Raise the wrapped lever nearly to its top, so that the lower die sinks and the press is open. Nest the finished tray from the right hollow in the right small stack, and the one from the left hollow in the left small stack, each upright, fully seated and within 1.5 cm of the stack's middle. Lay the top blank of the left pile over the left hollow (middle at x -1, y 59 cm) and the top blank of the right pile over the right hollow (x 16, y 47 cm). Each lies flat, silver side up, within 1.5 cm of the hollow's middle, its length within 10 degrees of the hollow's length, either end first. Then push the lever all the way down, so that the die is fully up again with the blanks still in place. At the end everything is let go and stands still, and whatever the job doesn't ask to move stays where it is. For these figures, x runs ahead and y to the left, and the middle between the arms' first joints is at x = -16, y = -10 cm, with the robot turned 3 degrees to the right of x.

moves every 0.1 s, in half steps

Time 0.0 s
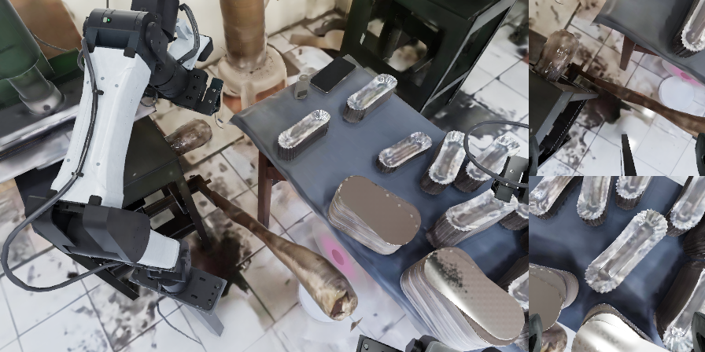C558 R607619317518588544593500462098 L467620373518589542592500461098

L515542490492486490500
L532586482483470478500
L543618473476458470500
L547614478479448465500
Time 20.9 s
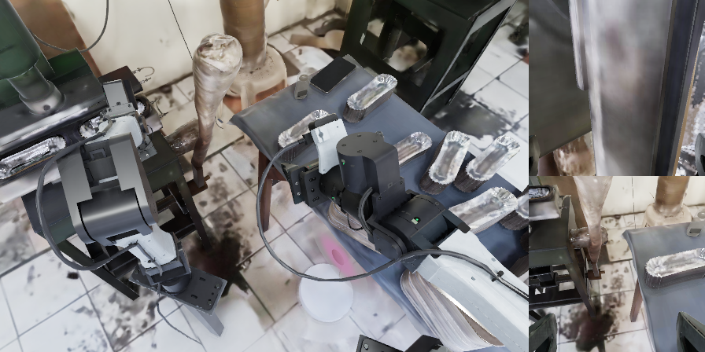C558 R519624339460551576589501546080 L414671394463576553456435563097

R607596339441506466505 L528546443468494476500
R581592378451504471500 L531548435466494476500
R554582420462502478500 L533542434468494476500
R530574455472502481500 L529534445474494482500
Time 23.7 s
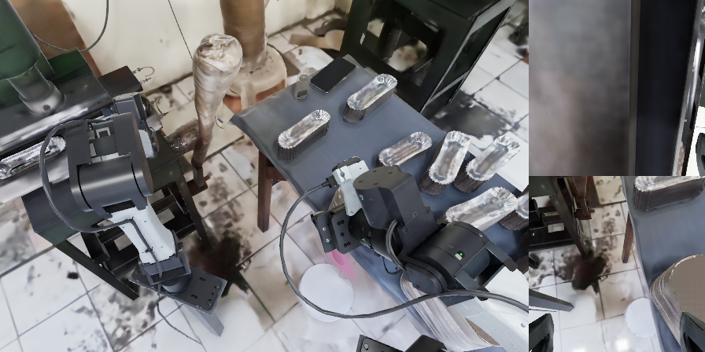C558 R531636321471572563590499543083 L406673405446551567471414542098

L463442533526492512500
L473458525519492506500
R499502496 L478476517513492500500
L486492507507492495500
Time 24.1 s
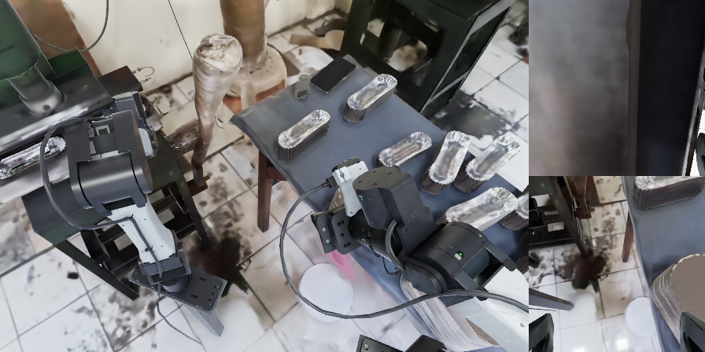C558 R531636321471572563590499543083 L406673406445552566471415543098

L492510501500492489500
L508538482488492479500
L524568461476492470500
L534572449466494466500
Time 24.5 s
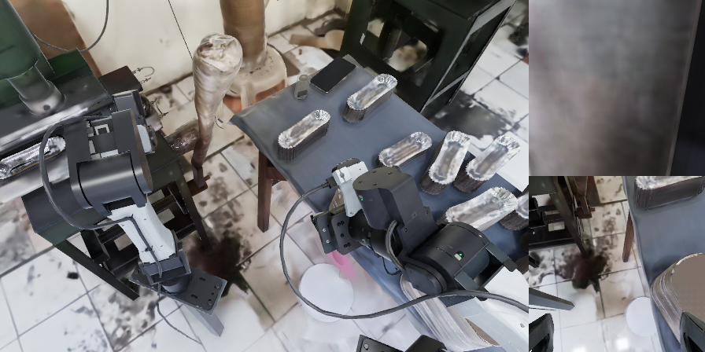C558 R531636321471572563590499543083 L407676404448559562463419546098

L540570441458496462500
L533550445462496467500
L534552441463498469500
L530552444470498477500
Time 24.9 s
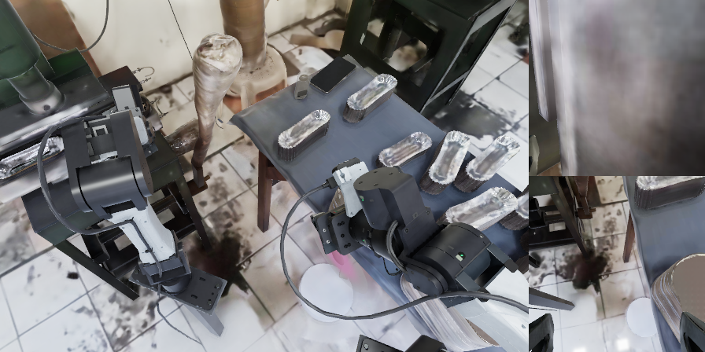C558 R531636321470572563590499544083 L409677402455570556455428553098

L526554448474498482500
L519550454480498486500
L516548456481498490500
L498522477494496500500
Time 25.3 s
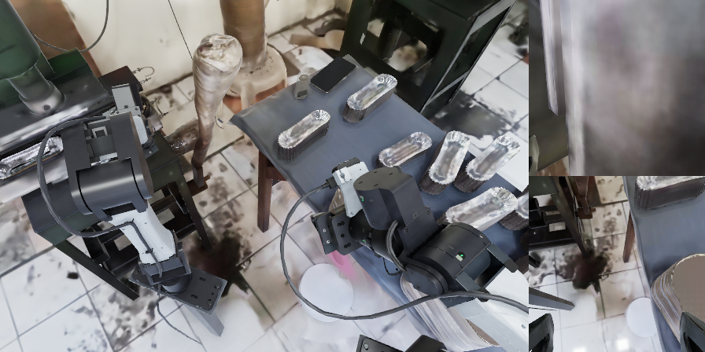C558 R531636321470572563590499544083 L410677401456571555454429554098

L480498499506496511500
L482500496505496509500
L484502497505498509500
L486506492500496506500
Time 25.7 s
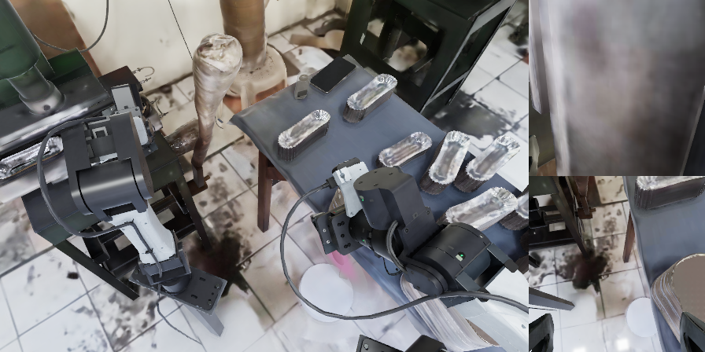C558 R531636321470572563590499544083 L410676403455568558456427552098

L489510487500496504500
L489512487497494503500
L489512487497494503500
L488512485497494503500
L491512486497494503500
L491512486497496503500
L491514486
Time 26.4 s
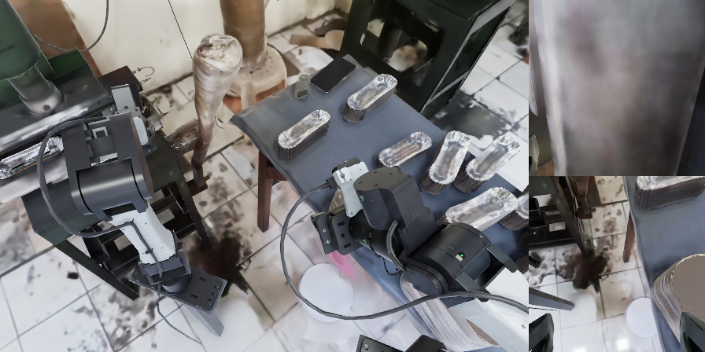C558 R531636321470572563590499544083 L409676403454567558457426552098

L491514486
L491514486
L491514486498494501500
L491514486498494501500
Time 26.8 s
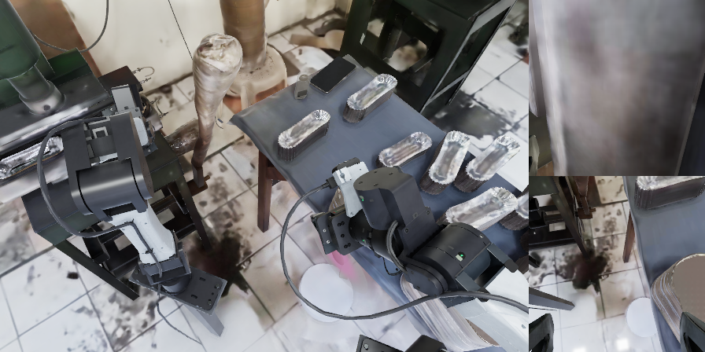C558 R531636321470572563590499544083 L409676402454567558457426552098

L491512486
L491510488
L491510488
L491510488
L491510488
L491510488
L492508490
